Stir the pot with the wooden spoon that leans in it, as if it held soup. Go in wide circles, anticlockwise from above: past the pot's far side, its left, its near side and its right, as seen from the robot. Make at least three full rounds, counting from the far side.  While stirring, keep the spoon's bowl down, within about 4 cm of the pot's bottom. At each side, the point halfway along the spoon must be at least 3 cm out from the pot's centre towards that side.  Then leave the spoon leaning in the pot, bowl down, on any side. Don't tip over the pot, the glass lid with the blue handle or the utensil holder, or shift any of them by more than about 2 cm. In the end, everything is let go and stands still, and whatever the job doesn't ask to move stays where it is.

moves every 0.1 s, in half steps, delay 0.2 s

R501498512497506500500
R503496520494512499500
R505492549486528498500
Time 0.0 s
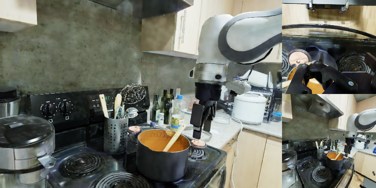C509 R554547374498600497438497422087e649464302

R507486573478544497500
R509480602469560496500
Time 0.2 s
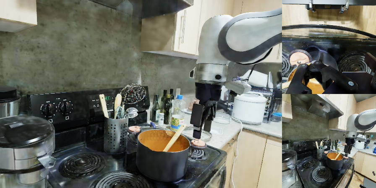C509 R554548375498600496436496423087e648464303

R508478621459572494500
R508478641454582493500
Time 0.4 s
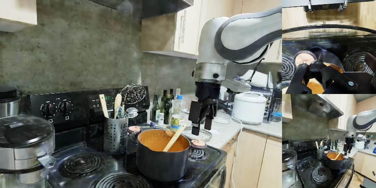C509 R556547380497600493428493431087e646463305

R505480656450590491500
R505484669446594489500
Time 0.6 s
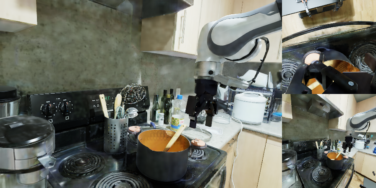C509 R558545391493598483414485451087e638460312

R503488676443596489500
R501492677443596489500
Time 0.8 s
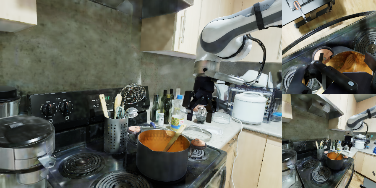C509 R559544402488596473405481475087e631459321

R501496680444596490500
R500500670447590491500
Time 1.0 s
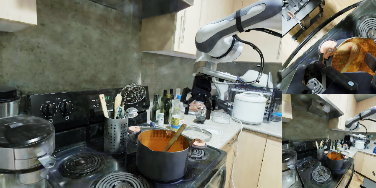C509 R561544415481591464402481502087e623460332

R501500661450584491500
R500500640455572492500
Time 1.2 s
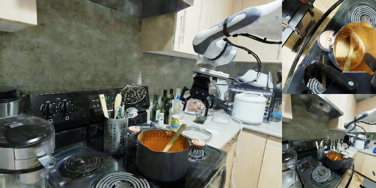C509 R562544427472586458406483529087e617463344

R499500625460564491500
R497498594468546492500
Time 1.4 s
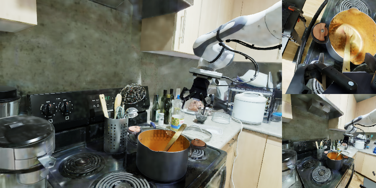C509 R562545438464582456414488549087e613468354

R496494569477534493500
R495490542484520495500
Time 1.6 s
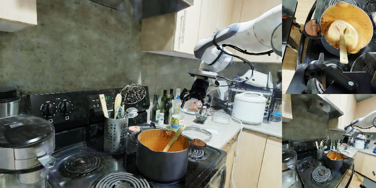C509 R563546444459580455420493559087e612471359

R494486522490510497500
R495482509492506499500
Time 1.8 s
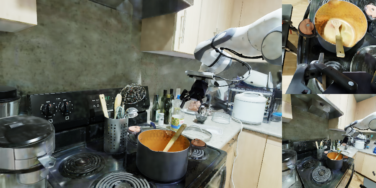C509 R563547449457578455425497566087e610474364

R495482504494504499500
R497484502494504499500
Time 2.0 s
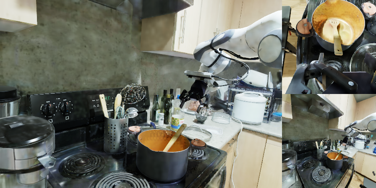C509 R563547451456578455426498568087e610475366

R498486501494502499500
R500490503
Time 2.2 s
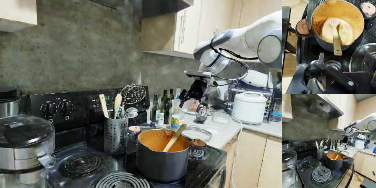C509 R562546451456578455427498568087e610476366

R500496503
hold
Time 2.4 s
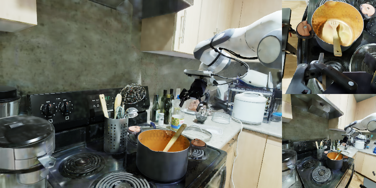C509 R562546451456577454427499568087e610476366

hold
hold
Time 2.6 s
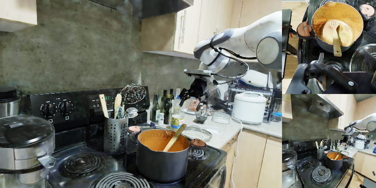C509 R562545451456577453427500569087e610476367

hold
hold
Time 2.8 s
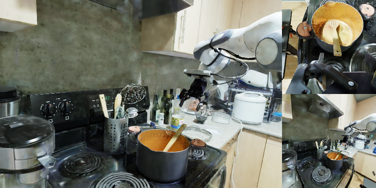C509 R562546451456577453427500568087e610477367

hold
R497528492500500500474
R492560486500500500474
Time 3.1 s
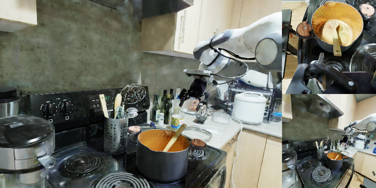C509 R562545451456577453427500568087e610477367

R482588476500500500476
R471608469503498500486
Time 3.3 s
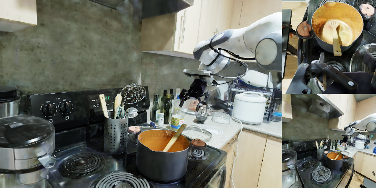C509 R562546451456577453427501569080e609477368

R465606464
R462594461505496504500
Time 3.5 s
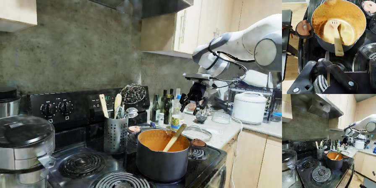C509 R561554449457576451428503569060e608477368

R467572465506498505500
R475554471508498504500
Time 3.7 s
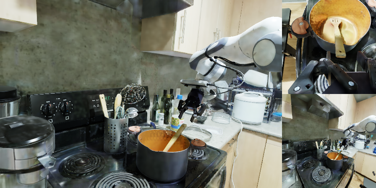C509 R559559447457576451427504569060e607477368

R486536478508498504500
R491522482508498504500
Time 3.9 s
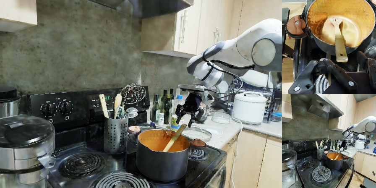C509 R556565445457575450427504569060e606477367

R495512487508498504500
R495506491508498504500
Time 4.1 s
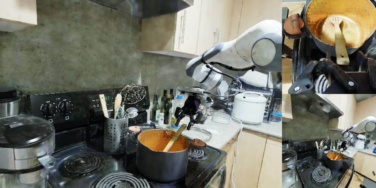C509 R555567444457575450427504569060e606477367

R495504491510498503500
R495504491510498503500
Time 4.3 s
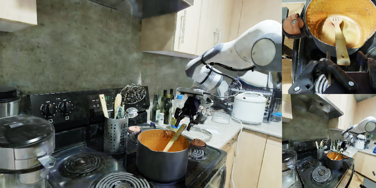C509 R555568444457575450427504569060e606477367

R495504491510498503500
R499504488507498502500
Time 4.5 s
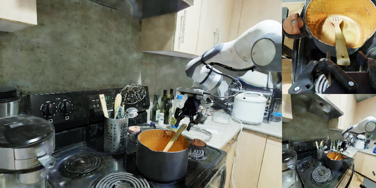C509 R555568444457576451427503569060e606477367

R501504489
R504506492
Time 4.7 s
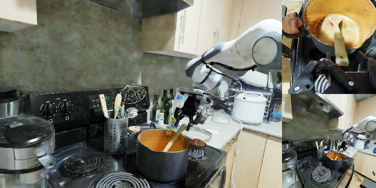C509 R555568444456576452427501568060e606477366

R505506496
R504504499
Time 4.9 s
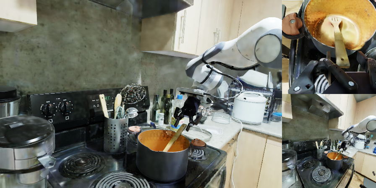C509 R554568443456576453427500568060e606476365

R503502500
hold
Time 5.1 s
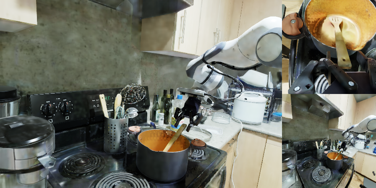C509 R555568443456576453427500568060e607475364

hold
hold
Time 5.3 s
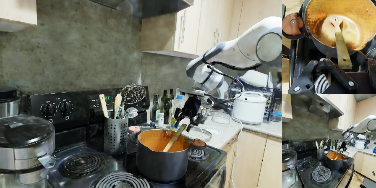C509 R555568442456576453427500568060e607475364

hold
hold
hold
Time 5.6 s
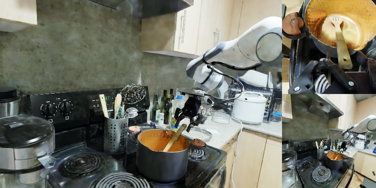C509 R555568442456577453427500568060e607475364

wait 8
R500502500500500500460
R500502500500500500460
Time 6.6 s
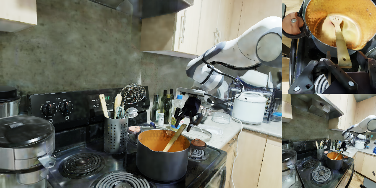C509 R555568443456577453427500568060e607475364

R500502500500500500460
R500502500500500500460
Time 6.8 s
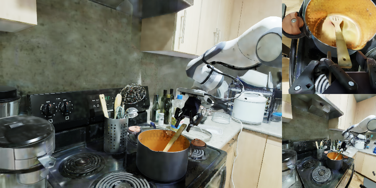C509 R555568443456577453427500568053e607475364

R500502500500500500461
R500502500500500500471
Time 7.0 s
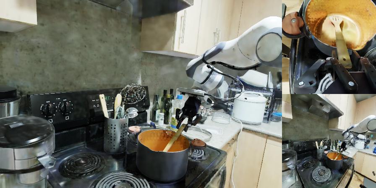C509 R555568443456577453427500568029e607475364

R500502500500500500475
R500502500500500500475
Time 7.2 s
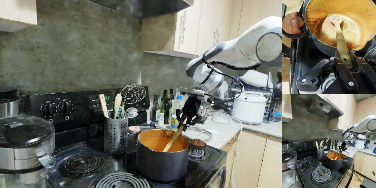C509 R555568443456577453427500568025e607475364

R500502500500500500475
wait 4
R496486501504500495490
R492468499508500491490
R480432498520500480490
R469396496531502471490
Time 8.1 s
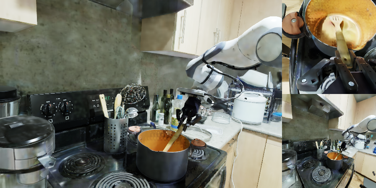C509 R555568443457577453426500568025e606475364

R454366490545502463490
R444350483552504457490
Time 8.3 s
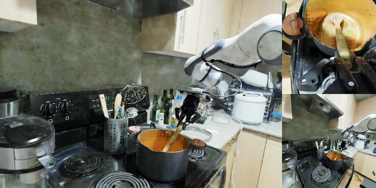C509 R554565443462581456426501567025e606474362

R432358474557504453490
R424372468559504452490
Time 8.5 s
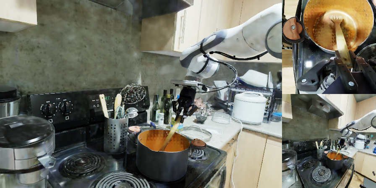C509 R550556444472590466425502567025e607470355

R419404464557504453490
R417430466557504453490
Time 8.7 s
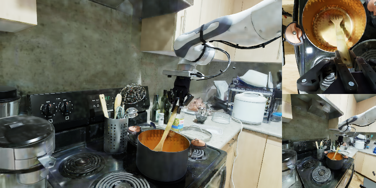C509 R545545442485597480426502567025e607466348

R424458468551504458490
R429476471546502462490
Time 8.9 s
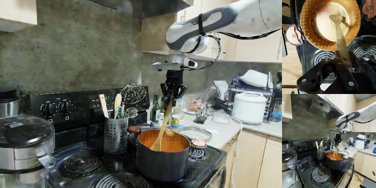C509 R538537439498600496426501567025e607465343

R448488479533502471490
R464494490524504479490
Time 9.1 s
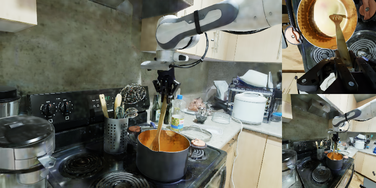C509 R531534435510599510426501567025e605464340

R484498499513504487490
R499498506505504494490
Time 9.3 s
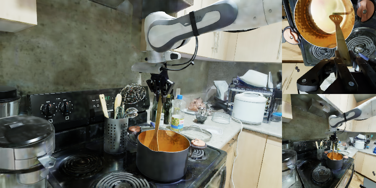C509 R526533433517597520426500567025e603464339

R505496506
R506494505
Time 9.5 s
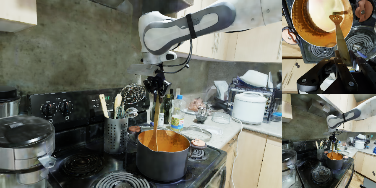C509 R524533432520595523426499567025e602465338

R506494505
R508496504
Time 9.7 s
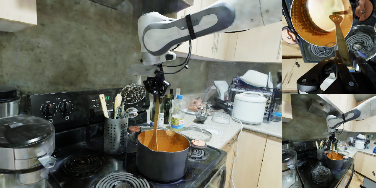C509 R524533433520595524426499567025e602465338

R507498502
R506498501
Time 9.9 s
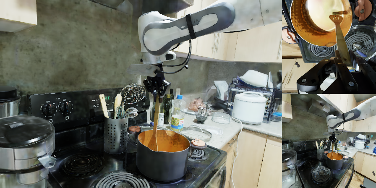C509 R524533433520595524426499567025e602465338

hold
hold
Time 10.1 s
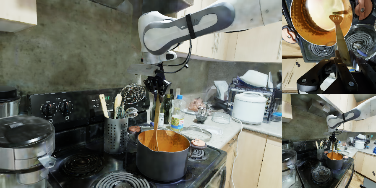C509 R525533433521595524427499568025e602465339

hold
hold
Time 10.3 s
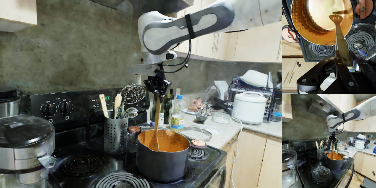C509 R525532433521595523427500568025e601465339

hold
hold
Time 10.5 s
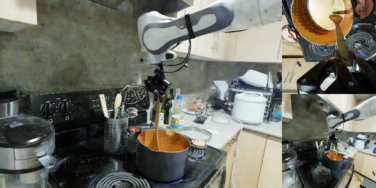C509 R525532433522595523427500568025e601465339

R485500484
R471502469
R461502434
R457502402
R487500383
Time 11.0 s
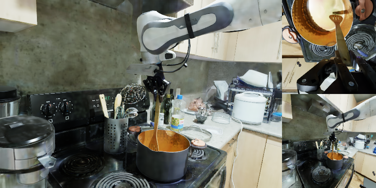C509 R524532432522595523427500568025e601465339

R524498375
R577496394
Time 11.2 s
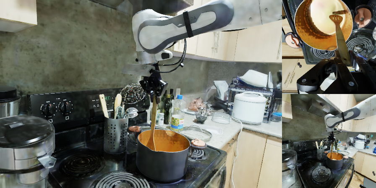C509 R520533426522595523427501568025e601465337

R617496416
R640498459
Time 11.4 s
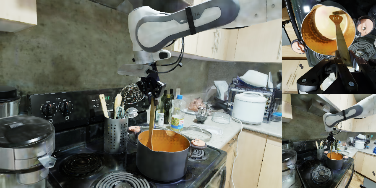C509 R519533417522595522427502568025e603464335

R646502492
R622508539
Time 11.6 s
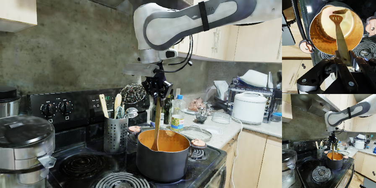C509 R528532412523595522427502569025e612461331

R593512574504494505490
R539514599504492505490
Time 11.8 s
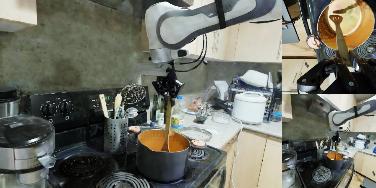C509 R539531414524595521429503570025e618460328

R498516611502492503490
R442514598502492503490
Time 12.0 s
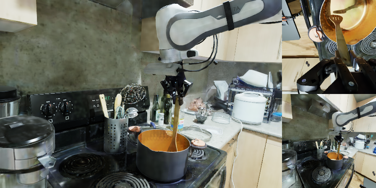C509 R545531421523595521429502571025e620460328

R401512588501492502490
R370510548501492502490
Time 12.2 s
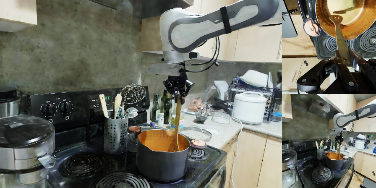C509 R546531426523595522429501570025e618460330

R357510515500494503490
R372506466
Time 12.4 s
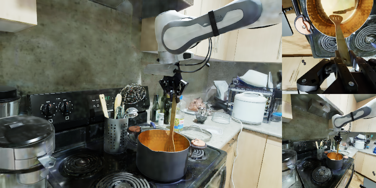C509 R540532432523595523429501570025e612461334

R394500426
R442496396
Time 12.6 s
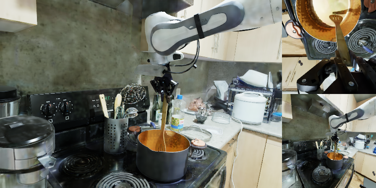C509 R528533432522595524427500568025e604464337

R482494380
R537494388
